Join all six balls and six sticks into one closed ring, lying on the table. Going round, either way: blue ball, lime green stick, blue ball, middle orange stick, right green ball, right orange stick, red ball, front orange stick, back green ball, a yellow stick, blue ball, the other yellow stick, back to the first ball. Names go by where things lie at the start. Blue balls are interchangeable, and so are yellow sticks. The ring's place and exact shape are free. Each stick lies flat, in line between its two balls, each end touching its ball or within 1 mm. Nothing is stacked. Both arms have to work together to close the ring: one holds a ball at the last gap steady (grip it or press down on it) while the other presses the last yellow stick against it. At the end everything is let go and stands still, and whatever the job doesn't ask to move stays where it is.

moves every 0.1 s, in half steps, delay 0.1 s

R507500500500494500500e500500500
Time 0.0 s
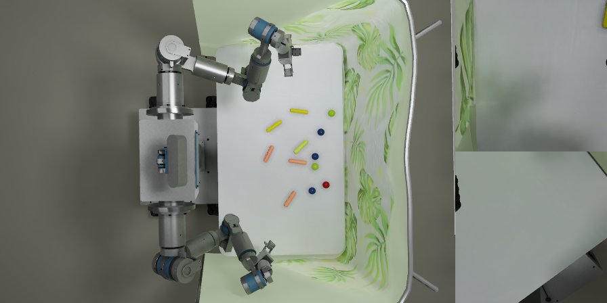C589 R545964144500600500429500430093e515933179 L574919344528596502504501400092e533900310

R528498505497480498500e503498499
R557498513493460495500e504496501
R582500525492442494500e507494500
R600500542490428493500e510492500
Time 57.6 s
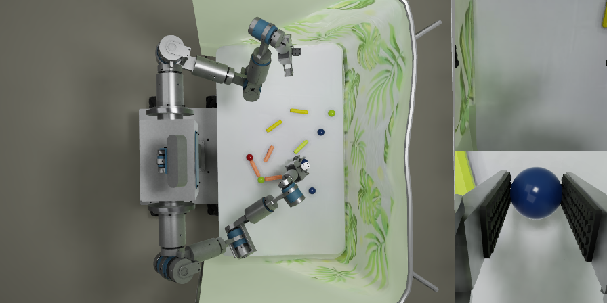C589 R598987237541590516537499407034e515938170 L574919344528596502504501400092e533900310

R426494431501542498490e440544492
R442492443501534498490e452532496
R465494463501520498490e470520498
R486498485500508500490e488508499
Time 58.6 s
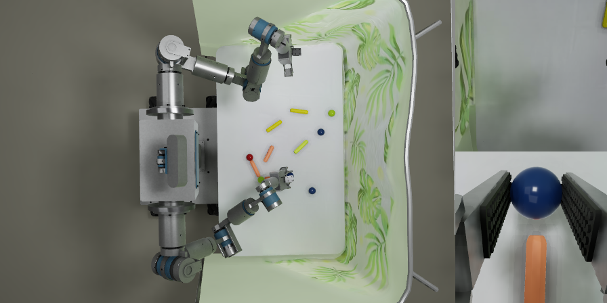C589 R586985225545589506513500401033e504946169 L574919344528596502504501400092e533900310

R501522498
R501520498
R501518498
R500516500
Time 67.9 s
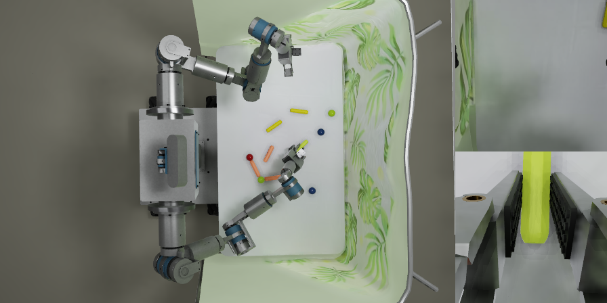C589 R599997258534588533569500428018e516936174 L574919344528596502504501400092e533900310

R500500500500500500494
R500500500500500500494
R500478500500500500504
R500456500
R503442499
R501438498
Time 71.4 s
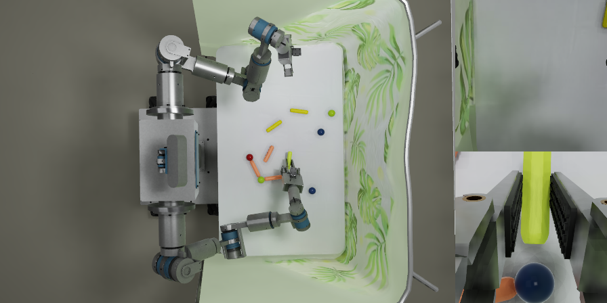C589 R584987241507588548599499487018e513940170 L574919344528596502504501400092e533900310

R501520498
R501518498
R501516498
R499514497
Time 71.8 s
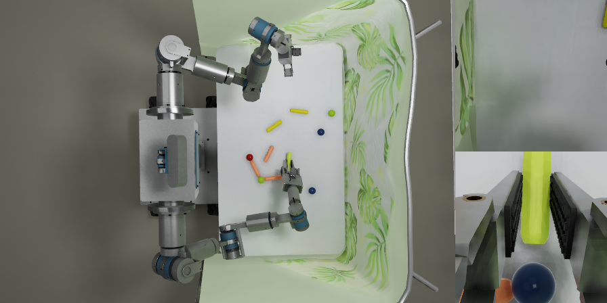C589 R584991241507587548599500486018e512941170 L574919344528596502504501400092e533900310

R499514497
R501512498
R500508500
R500508500
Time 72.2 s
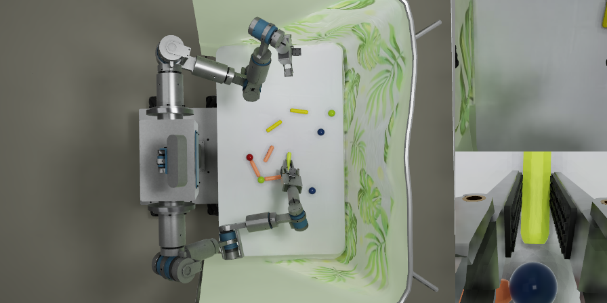C589 R584993241507587548599500486018e511941169 L574919344528596502504501400092e533900310

R500510500e502500490
R500508500e502500490
R501506498
R500506500
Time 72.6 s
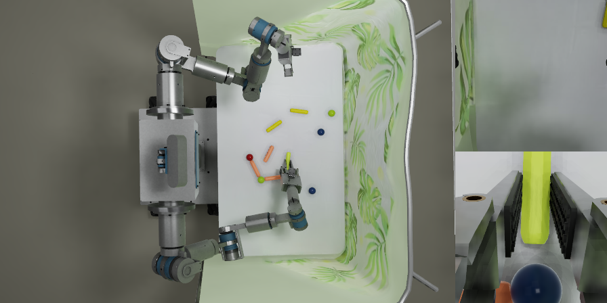C589 R584995241507587548599500487018e511942168 L574919344528596502504501400092e533900310

R500506500
R500506500
R500506500
R501504498
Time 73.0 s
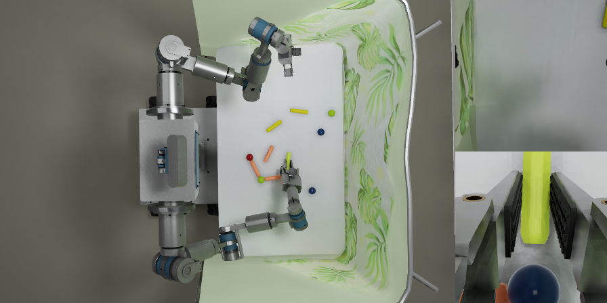C589 R584996241507587548599500486018e511942168 L574919344528596502504501400092e533900310

R501502496
R498500496
R499500494
R501500496
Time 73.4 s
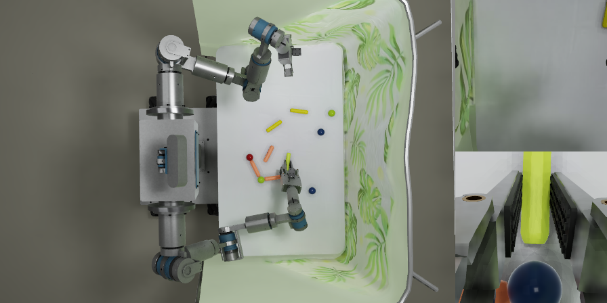C589 R584997240507588548599500486018e510942167 L574919344528596502504501400092e533900310

R501500496
R499500494
R499502494
hold
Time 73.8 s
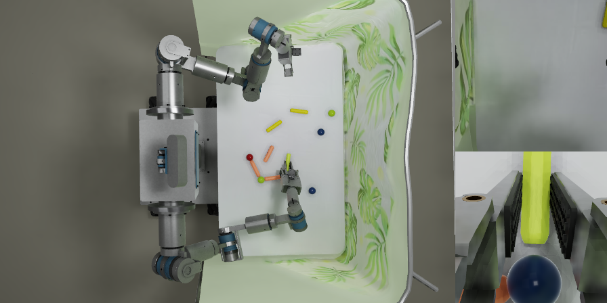C589 R584997239507588548599500486018e510942167 L574919344528596502504501400092e533900310

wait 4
R499500497
R498500496
R499500497
R499500497
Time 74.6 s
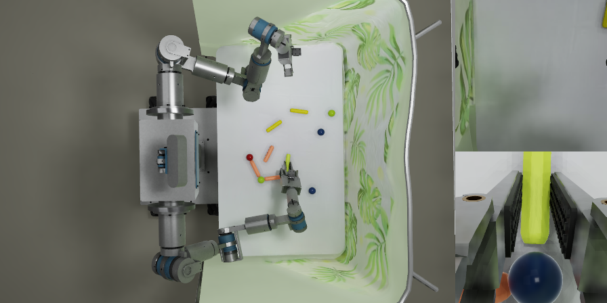C589 R583997239507587548599500486018e510943166 L574919344528596502504501400092e533900310

R499500494
R501500496
hold
hold
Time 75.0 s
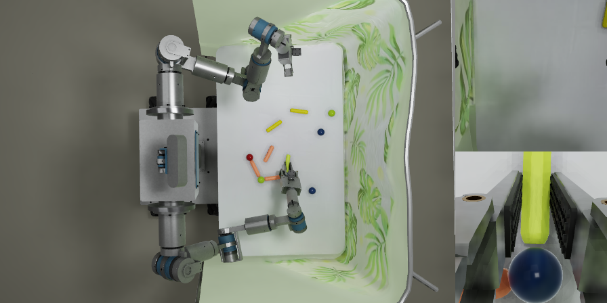C589 R583997238507587548599500486018e510943166 L574919344528596502504501400092e533900310

hold
hold
R499500497
R499500494
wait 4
R500500500500500500519
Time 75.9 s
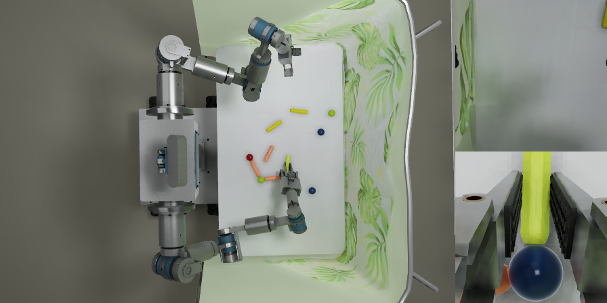C589 R583997237507587548599500486018e510943166 L574919344528596502504501400092e533900310

R500500500500500500519
R500500500500500500514
hold
hold
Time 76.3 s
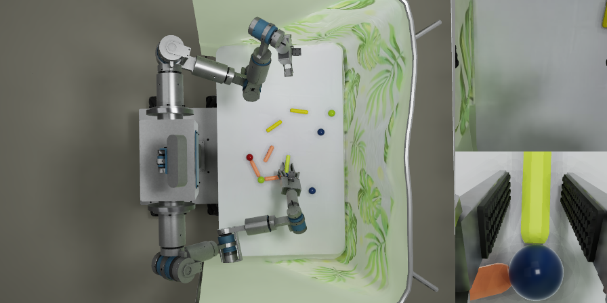C589 R583997237507587548599500486035e510943166 L574919344528596502504501400092e533900310

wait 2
R500478500
R500456500
R502444501500500500540
R502440501500500500540
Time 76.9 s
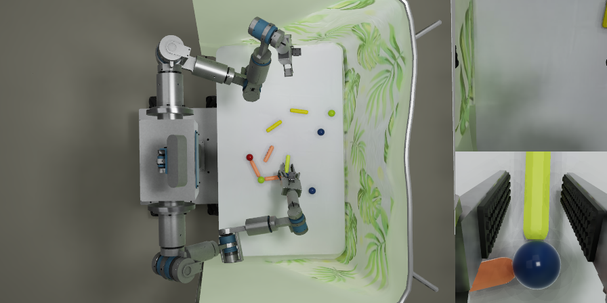C589 R583991236506588547599500486047e512942166 L574919344528596502504501400092e533900310

R502462501500500500529
R502488501498500499510
hold
hold
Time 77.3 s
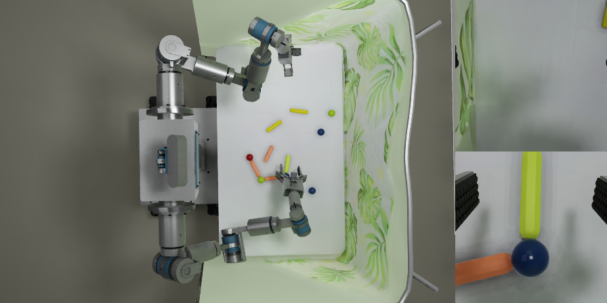C589 R584985236507588547599499486074e514940166 L574919344528596502504501400092e533900310

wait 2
R495502504e494504501
R481506514497508501500e484512506
R466510528494518501500e469520510
R451508539494524501500e458526515
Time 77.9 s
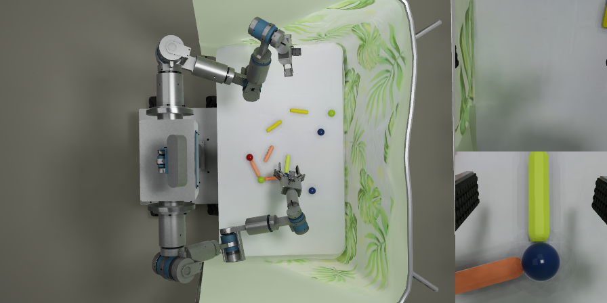C589 R580986239509589545598500479074e510942168 L574919344528596502504501400092e533900310

R441502549498526499500e451528517
R435496555499526497500e449528518
R436492553501524498500e454522517
R446488546504518498500e462518513
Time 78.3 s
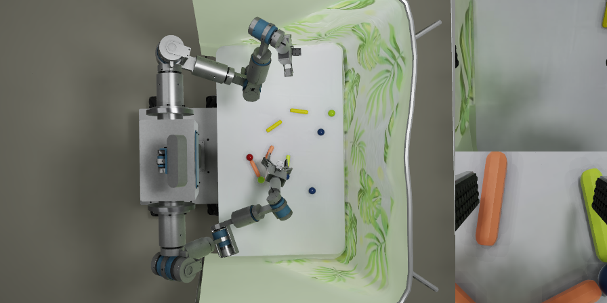C589 R567986250519589541591500459074e502947171 L574919344528596502504501400092e533900310

R465490529504510498500e475512507
R486496513e489504502
hold
hold
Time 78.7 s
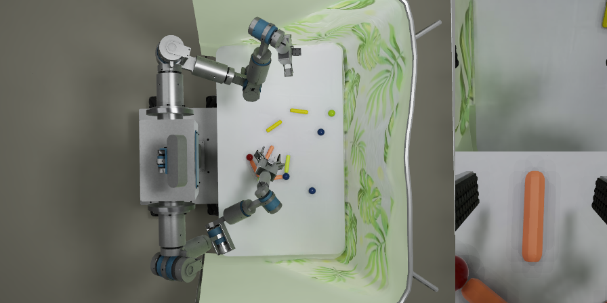C589 R563985253521588542589500455074e498949172 L574919344528596502504501400092e533900310

hold
hold
R496510492500500500461
R493518485500500500461
R491522484500502500472
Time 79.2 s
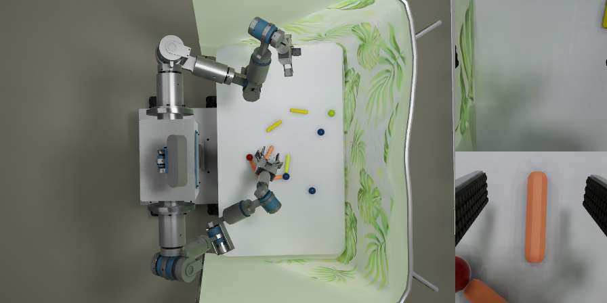C589 R562986253521588542589500455044e496950171 L574919344528596502504501400092e533900310

R491522484500502500492
R494514488
R497516493e498504482
R498524496e496506481
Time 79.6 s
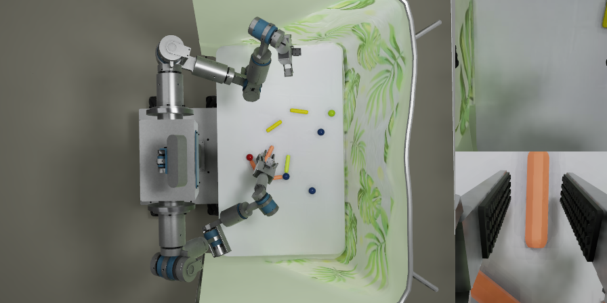C589 R561990250522588542589500455035e493952168 L574919344528596502504501400092e533900310

R497530493
R498518496
R498516499
R500520500
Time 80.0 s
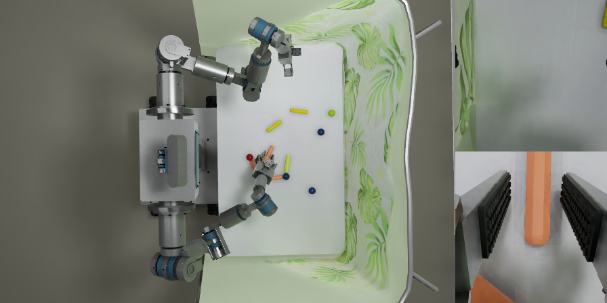C589 R561994250522588542589499454035e492953166 L574919344528596502504501400092e533900310

R500518500
R500512500
R500506500500500500477
R500502500500500500477
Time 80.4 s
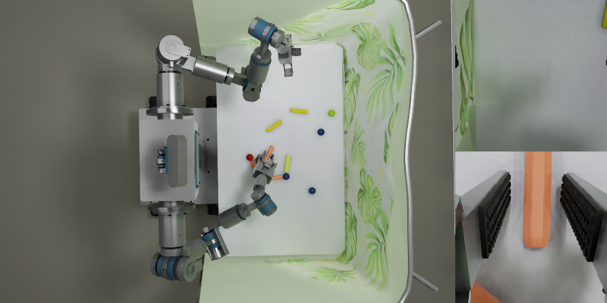C589 R561996250522588542589500454031e491953165 L574919344528596502504501400092e533900310

R500500500500500500485
R498500499500500500494
R500500500500500500494
R500500500500500500494
R500478500500500500504
R500456500
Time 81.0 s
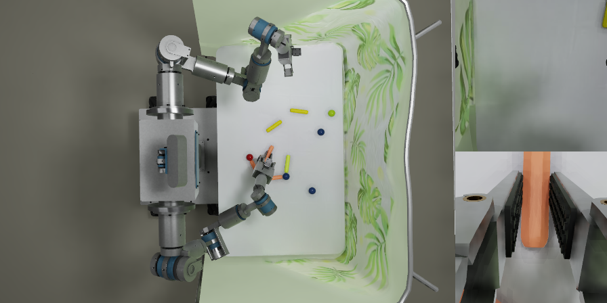C589 R561996250522588542589500454018e492953165 L574919344528596502504501400092e533900310

R500444500
R500438500
R502462501
R502490501
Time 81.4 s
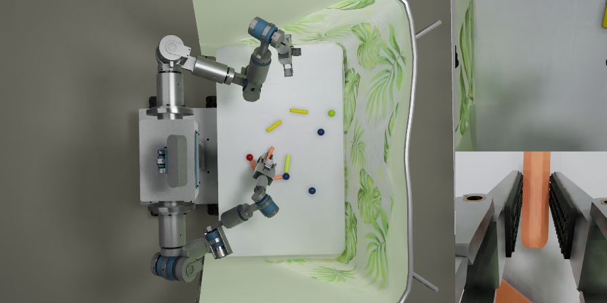C589 R561986249522588542589499454018e496951167 L574919344528596502504501400092e533900310

hold
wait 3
R460500536500482500500e500500507
R386500591502452501500e496498519
R368498598503446499500e495498521
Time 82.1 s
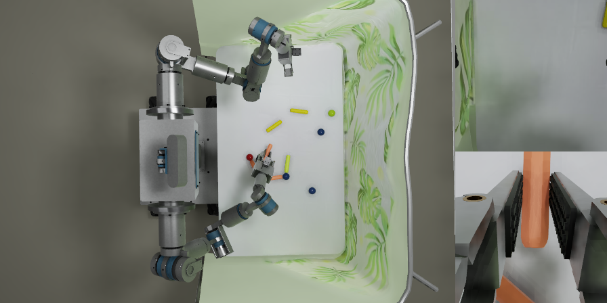C589 R550985258515588545595499469018e496950169 L574919344528596502504501400092e533900310

R430500549501472498500e498500510
R486500510
hold
hold
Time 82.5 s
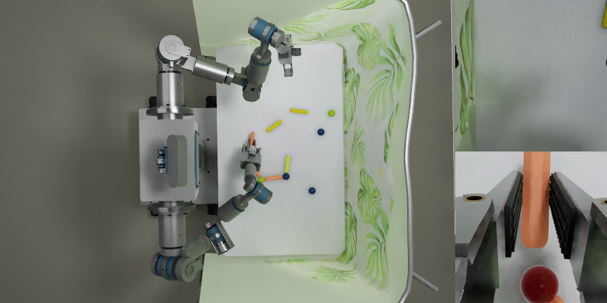C589 R541985265509588547598500482018e495951171 L574919344528596502504501400092e533900310

hold
R501510498
R503520495
R505522496
R505520496
R502516497
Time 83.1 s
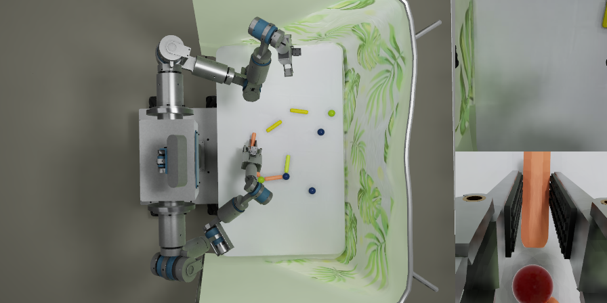C589 R542989264510587547598499482018e494951169 L574919344528596502504501400092e533900310

R502516497
R502514497e505500486
R502514497e507500486
R504512498
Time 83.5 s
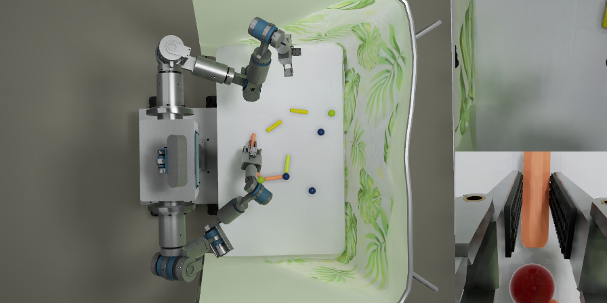C589 R542992263510588547598499482018e494952167 L574919344528596502504501400092e533900310

R501508498
R500508500
R500508500
R500508500
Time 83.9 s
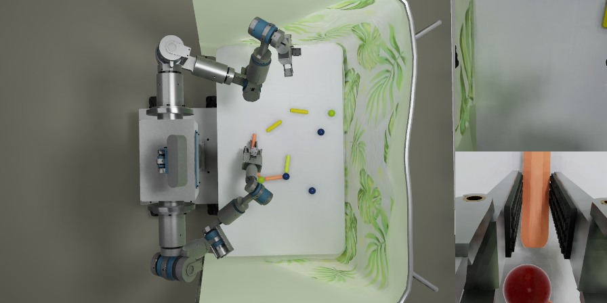C589 R543993263510587547598499482018e494952166 L574919344528596502504501400092e533900310

R500508500
R500508500
R500506500
R500506500
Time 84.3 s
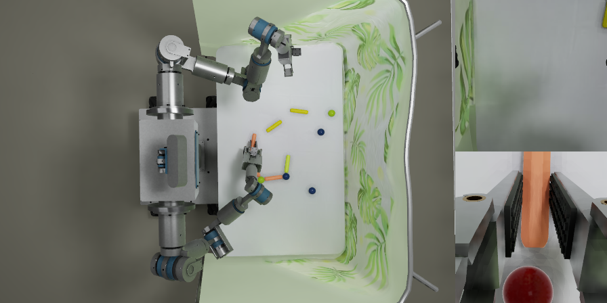C589 R543995263510587548598499482018e494952166 L574919344528596502504501400092e533900310

R500506500
R499502497
R499500494
R499502494
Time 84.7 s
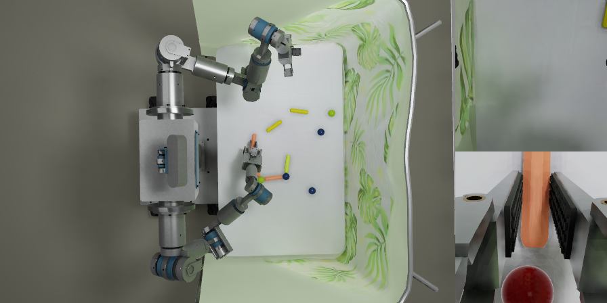C589 R543996263510588547598499482018e493953165 L574919344528596502504501400092e533900310

R499502494
R498500496
R499500497
R501500496
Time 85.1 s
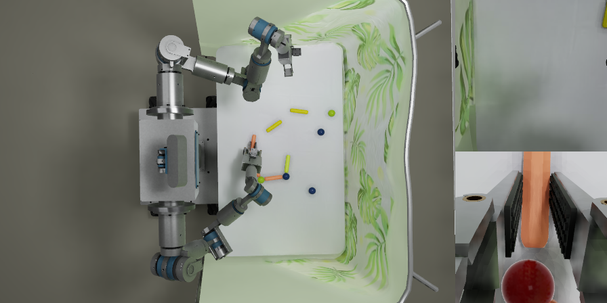C589 R543996262510588547598499482018e493953164 L574919344528596502504501400092e533900310

R499500494
R498502496
R499500497
R500500500
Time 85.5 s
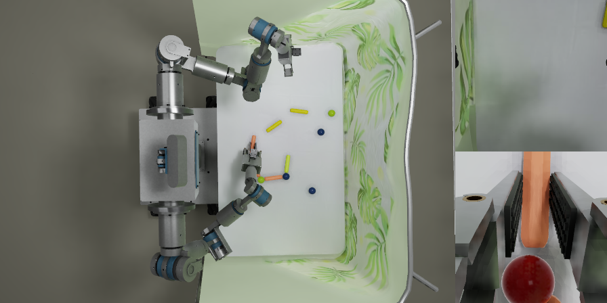C589 R543996261510588547598499482018e492953164 L574919344528596502504501400092e533900310

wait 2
R498500499
R497500498
hold
R497502498
R495502497
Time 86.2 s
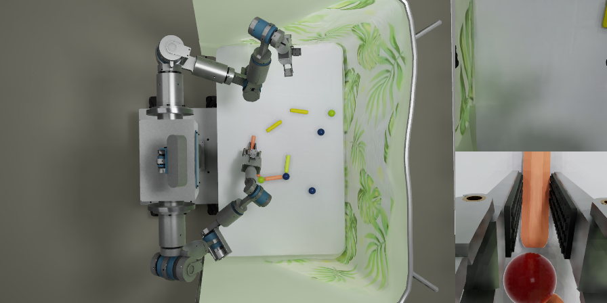C589 R542996261510587547598499482018e492953163 L574919344528596502504501400092e533900310

hold
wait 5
R499500497
hold
hold
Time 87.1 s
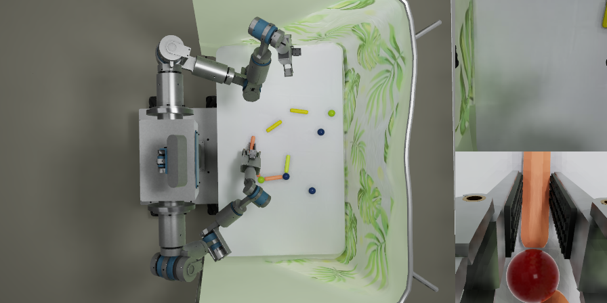C589 R542996260510587547598499482018e492953163 L574919344528596502504501400092e533900310

hold
hold
hold
R498500499
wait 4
R500500500500500500519
R500500500500500500519
R500498500500500500515
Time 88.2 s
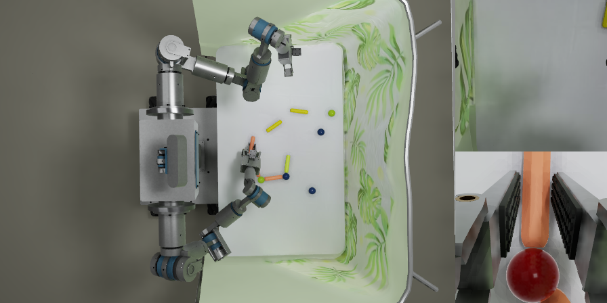C589 R541996260510588547598499482027e492954163 L574919344528596502504501400092e533900310

hold
hold
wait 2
R500478500
R500456500
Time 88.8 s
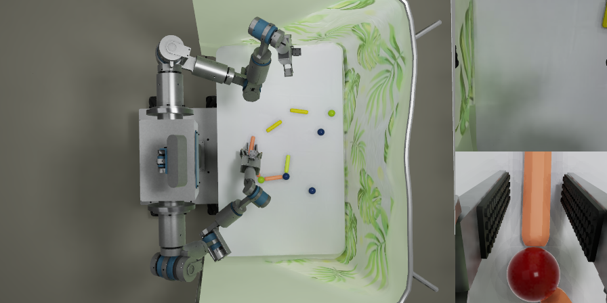C589 R541996259509588547598499482035e493953163 L574919344528596502504501400092e533900310

R502444501500500500540
R502440501500500500540
R502462501500500500528
R500488500500500500509
